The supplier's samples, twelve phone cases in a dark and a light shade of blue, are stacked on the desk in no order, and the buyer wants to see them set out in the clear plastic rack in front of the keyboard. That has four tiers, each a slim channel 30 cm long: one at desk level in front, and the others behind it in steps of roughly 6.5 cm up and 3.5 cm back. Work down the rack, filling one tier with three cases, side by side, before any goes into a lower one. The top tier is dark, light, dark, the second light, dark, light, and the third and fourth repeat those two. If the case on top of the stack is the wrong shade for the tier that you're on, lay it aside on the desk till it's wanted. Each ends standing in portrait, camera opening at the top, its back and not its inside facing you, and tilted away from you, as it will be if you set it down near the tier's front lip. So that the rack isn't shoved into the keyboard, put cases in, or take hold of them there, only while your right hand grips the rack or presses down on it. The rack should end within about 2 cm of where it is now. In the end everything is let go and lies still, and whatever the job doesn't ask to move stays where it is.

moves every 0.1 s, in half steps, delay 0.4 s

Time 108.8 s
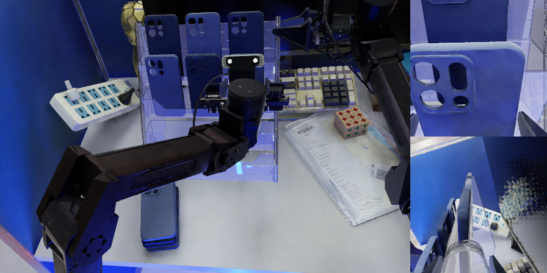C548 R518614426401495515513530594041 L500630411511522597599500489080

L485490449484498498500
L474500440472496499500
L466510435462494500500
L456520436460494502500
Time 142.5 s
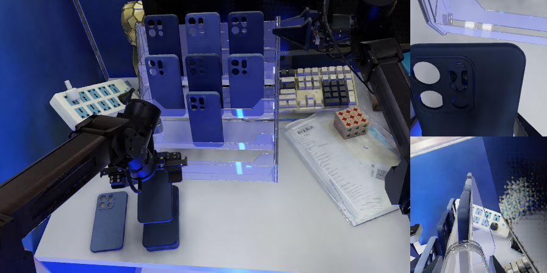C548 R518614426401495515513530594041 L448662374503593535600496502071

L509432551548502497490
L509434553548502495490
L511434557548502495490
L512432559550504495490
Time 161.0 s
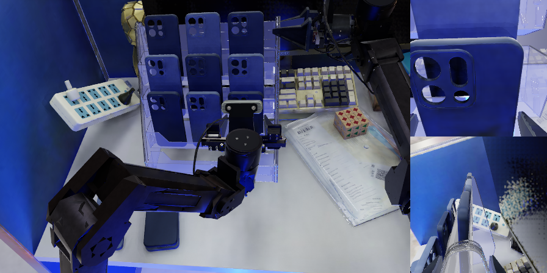C548 R518614426401495515513530594041 L498648401513518597599499487080

L453484448480498498508
L441498453478498498508
L434514456474498500505
L459510472482498500500
L460514476482498498500
L445522473480500498500
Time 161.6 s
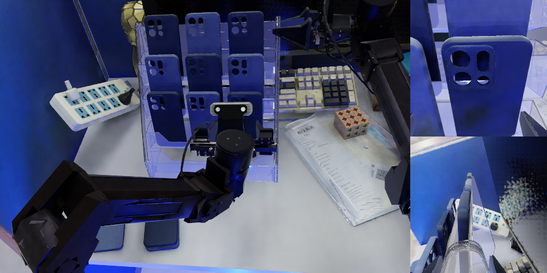C548 R518614426401495515513530594041 L492645394512527596599499487085

L431522470476498498500
L458516480484500500500
L458520480482500500500
L446526477480500498500
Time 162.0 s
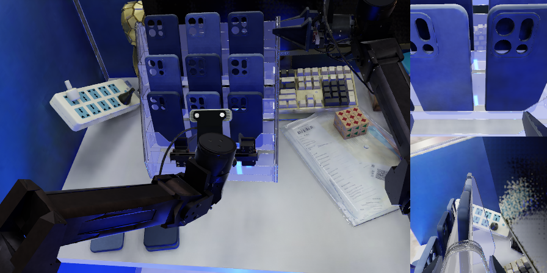C548 R518614426401495515513530594041 L481648389511539592599498489087

L431526474476498498500
L458520480482500500500
L458522482482500500500
L448528479480498498500
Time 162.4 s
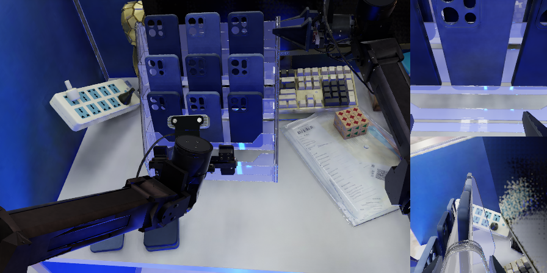C548 R518614426401495515513530594041 L471651385509549587600497491087

L431532476476498498500
L458522482484500500500
L460524482484502500500
L450528481480502500500
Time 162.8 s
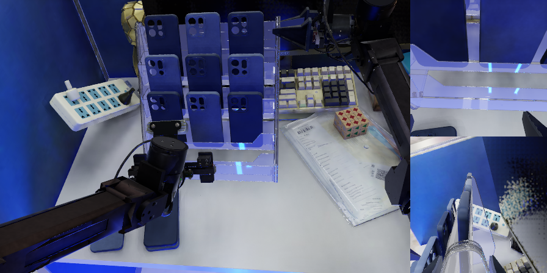C548 R518614426401495515513530594041 L460656382508559581600496493087

L434534478476500500500
L460524482482502500500
L460524482480502500500
L450528483476500500500
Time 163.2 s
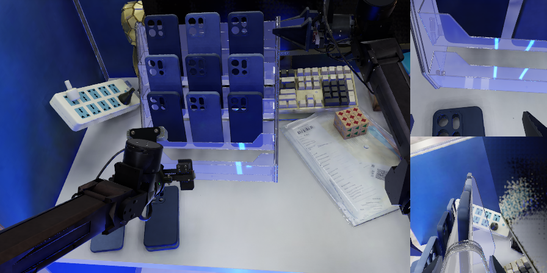C548 R518614426401495515513530594041 L450661379507567574600495495087

L444528483476498500500
L450530483472500499500
L448532481468500499500
L452532480464500499500
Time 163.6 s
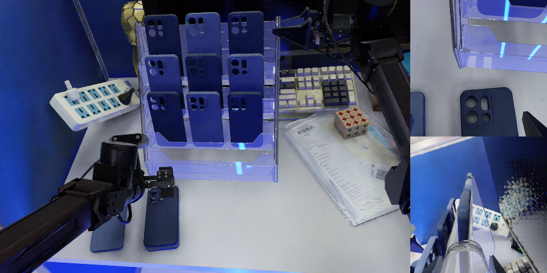C548 R518614426401495515513530594041 L439666376505576564600495498087

L460528482462500500500
L468522483462500498500
L472520483462500498500
L478518482462498498500
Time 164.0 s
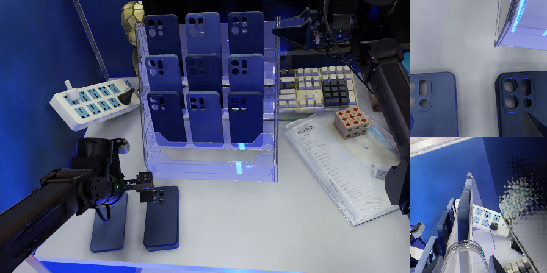C548 R518614426401495515513530594041 L428672374503587550600496501087

L482518484462498498500
L493510485474498498500
L493508485478498498500
L491508489476498498500
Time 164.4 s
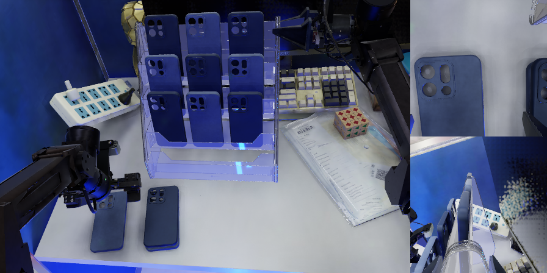C548 R518614426401495515513530594041 L421677372502596529600497504087

L489510489474498498500
L491510485478498500500
L491510485482498500500
L491510487484498500500
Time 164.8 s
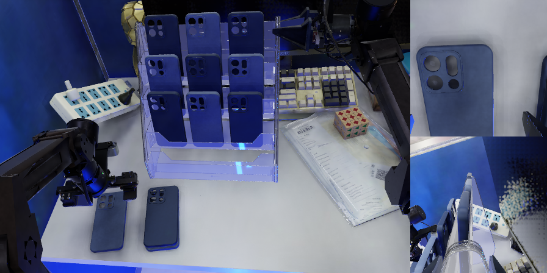C548 R518614426401495515513530594041 L418680371502599513600497506087

L495506490488498499500
L499502492492500499500
L501498492
L501498492
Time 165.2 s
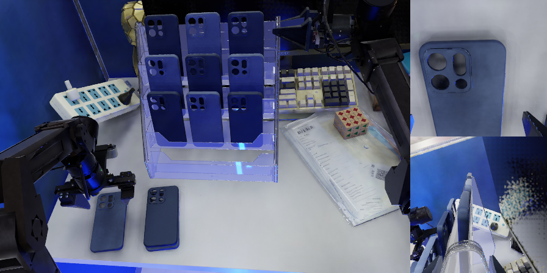C548 R518614426401495515513530594041 L416683370502600502600498507087

L501498492
L501498494
L500498496
hold
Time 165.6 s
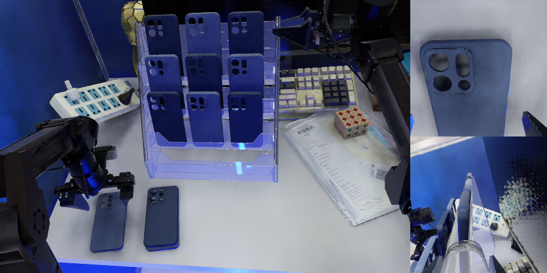C548 R518614426401495515513530594041 L416684370502600499600498507087

hold
hold
hold
hold
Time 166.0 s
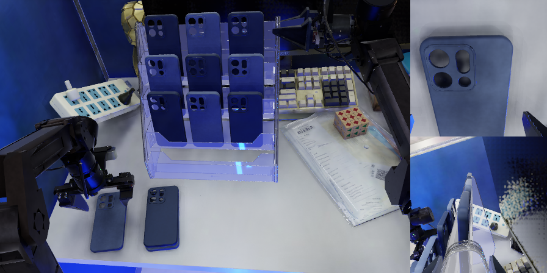C548 R518614426401495515513530594041 L416683369502600497600498507087

L502512498
L502522496
L500518496
L500516500
L500516502
L500518502
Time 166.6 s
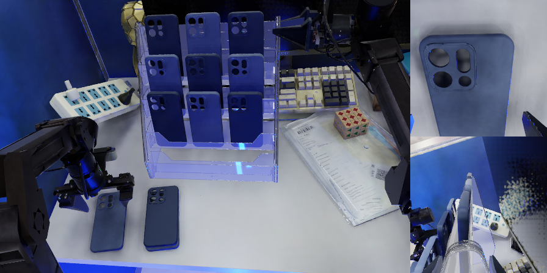C548 R518614426401495515513530594041 L415684369502600497600498507087

L500518502
L500518502
L500514502
L500510502
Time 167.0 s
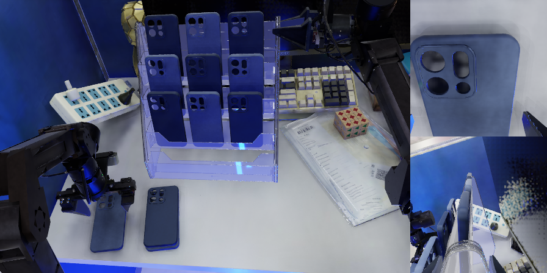C548 R518614426401495515513530594041 L416687368502600497600498507087

L500508500
L502506500
L500504500502502500471
L500502500502502500471
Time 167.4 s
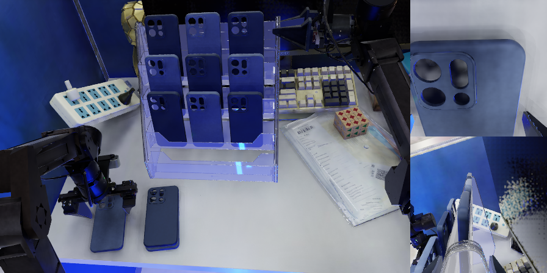C548 R518614426401495515513530594041 L416690369502600497600498507087

L500502500502500500483
L500500502502500502488
L500500502502500502488
L500500502502500500488
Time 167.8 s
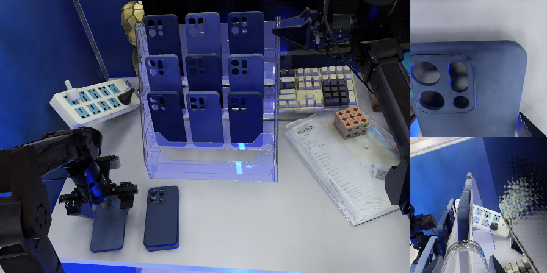C548 R518614426401495515513530594041 L416691368502600497600498507073

hold
hold
hold
L506474503
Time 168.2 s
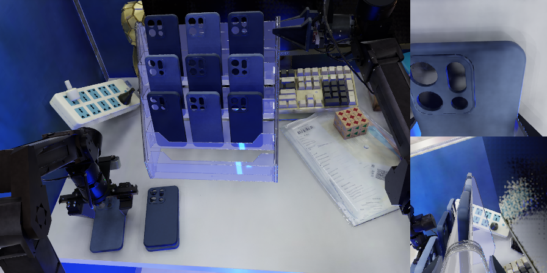C548 R518614426401495515513530594041 L416691368502600497600498506071

L513446507
L528416515508500499490
L542406516512500499490
L554408521524502500490
L559412527532502499490
L557422533536500499490
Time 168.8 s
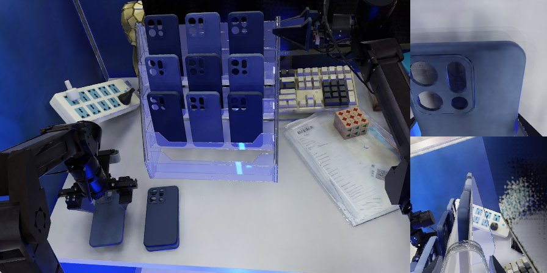C548 R518614426401495515513530594041 L417685370502600500600498506071

L554432537540500498490
L546442538540500498490
L542448536542500498490
L537458535542500500490
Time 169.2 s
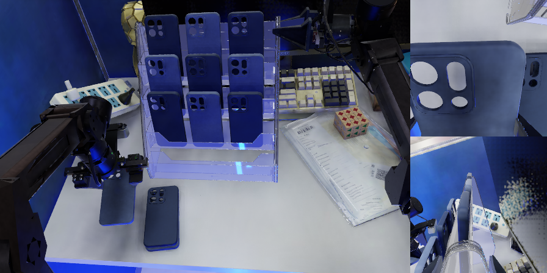C548 R518614426401495515513530594041 L428667375503598517600497502071

L533460535542500500490
L531464535542502500490
L527466536544502498490
L523468534546500498490
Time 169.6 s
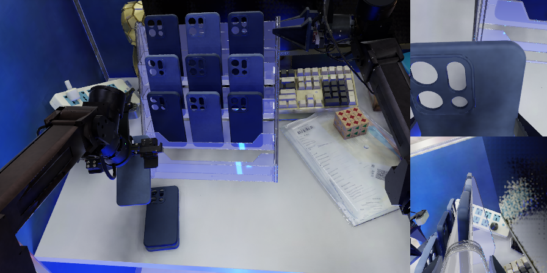C548 R518614426401495515513530594041 L437657382505591542600495499071

L521468534546500498490
L519470532546502500490
L519470530548502499490
L517472529548502499490
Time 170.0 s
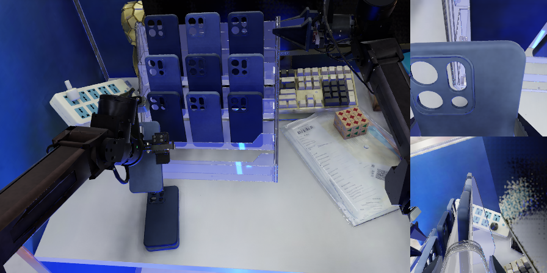C548 R518614426401495515513530594041 L444651386507578563600495495071

L515470527548502497490
L510470525548502497490
L510470525548502497490
L510474523548502499490
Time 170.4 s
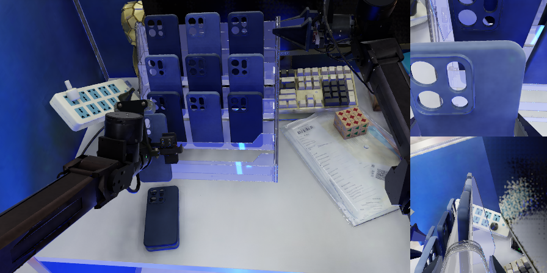C548 R518614426401495515513530594041 L448649390509559580600495492071

L510476521550502499490
L508474521544502498490
L508472519536502499490
L508478517524502498490
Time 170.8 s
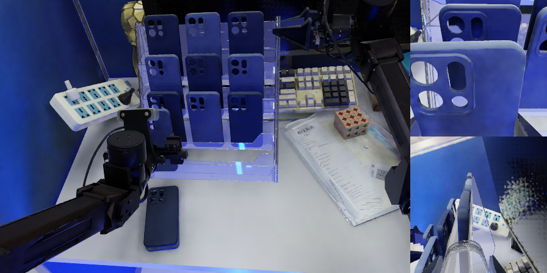C548 R518614426401495515513530594041 L450647392511538592599496489071

L507488515512500499490
L505494516
L505496516
L503494512
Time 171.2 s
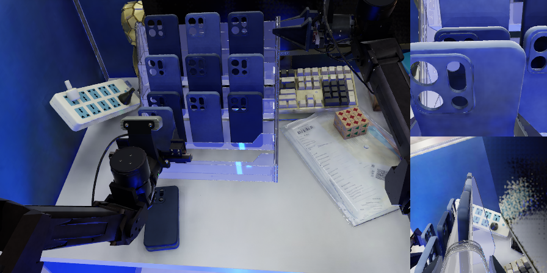C548 R518614426401495515513530594041 L452645395513514598599499487071

L501492506
L501488506
L500490504
L500490504
